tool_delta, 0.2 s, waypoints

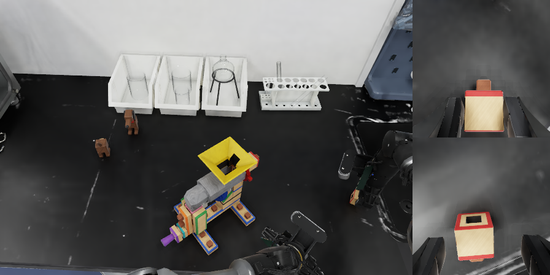R 430 722 417, 2 100 5, 44 -5 90, 58. L 225 734 261, 44 80 42, 70 0 -72, 31. Camera 766, 0 76 65, 100 0 0

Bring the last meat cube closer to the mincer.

R502500506501500499499 L500500500500500500469
